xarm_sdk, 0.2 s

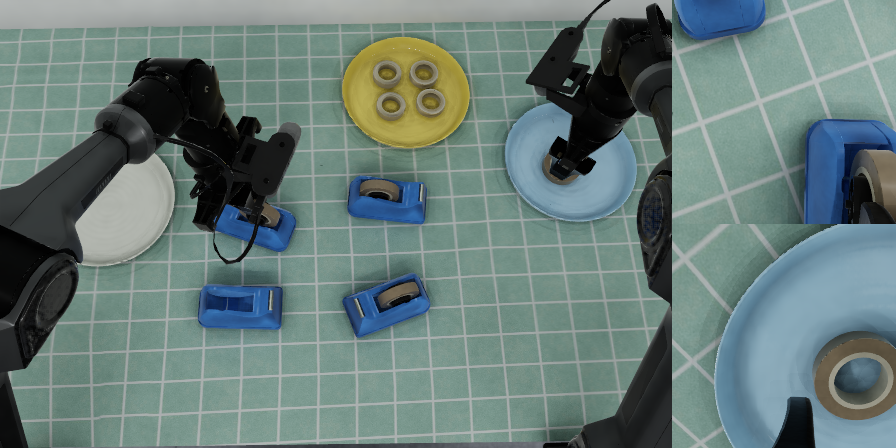R 403 -347 63, 1 0 -100, 80 -60 0, 72. L 325 73 79, -14 -31 -94, -93 36 1, 12. Camera -1 0 858, 35 -3 -93, -3 -100 3
right.set_servo_cartesian([402.8, -347.1, 63.4, 179.8, -0.3, 52.8])
right.set_gripper_position(611)
left.set_servo_cartesian([324.6, 72.6, 78.8, 179.2, -19.8, -111.1])
left.set_gripper_position(101)

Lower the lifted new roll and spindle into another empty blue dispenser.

right.set_servo_cartesian([402.9, -347.0, 63.4, 179.8, -0.2, 52.8])
right.set_gripper_position(614)
left.set_servo_cartesian([326.5, 69.5, 74.5, 179.1, -19.4, -111.7])
left.set_gripper_position(0)
